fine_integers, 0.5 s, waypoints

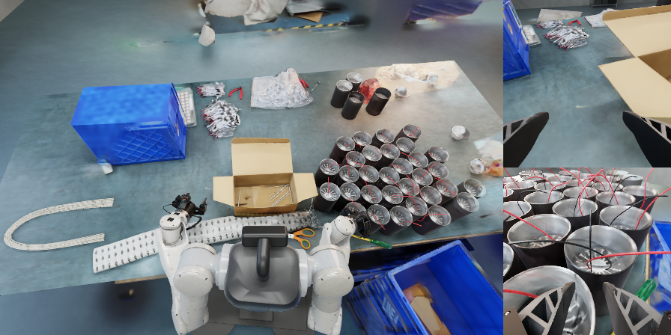R 275 -476 149, 42 -73 -54, -87 -49 -1, 33. L 358 296 168, 79 -22 -56, -28 -96 -2, 82. Camera -136 32 1288, 51 1 -86, 1 -100 0
27507,-47587,14872,20757,-12140,11345,3268,35819,29590,16750,26492,-3943,14006,8240

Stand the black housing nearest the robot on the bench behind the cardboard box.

27539,-47595,13404,20842,-12053,11336,0,35819,29590,16750,26492,-3943,14006,8240
